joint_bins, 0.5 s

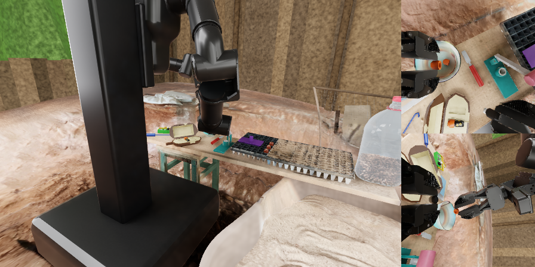R joints 38 -29 20 -95 -19 -32 14, 249 -117 152, 78 60 -20, 57 -80 -18, 16. L joints -60 18 -92 -89 -8 40 -58, 402 -52 133, 1 -23 -97, -86 49 -12, 19. Camera -701 -649 447, 82 48 -32, 51 -86 0

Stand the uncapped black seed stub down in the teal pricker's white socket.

149 127 115 80 126 199 71 0 140 106 121 180 123 105 148 0
